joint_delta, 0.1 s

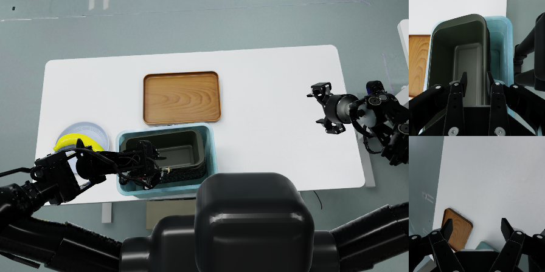R joints 135 -63 -53 100 31 -1 -42, 400 -296 294, 42 19 -88, -83 -31 -47, 80. L joints -131 63 57 -125 108 -13 -22, 268 161 238, 20 -49 -85, -98 -9 -18, 35. Camera 6 41 1227, 33 -1 -94, -5 -100 -1

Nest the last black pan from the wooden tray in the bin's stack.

R500500500500500500500501 L497500500501498497495511
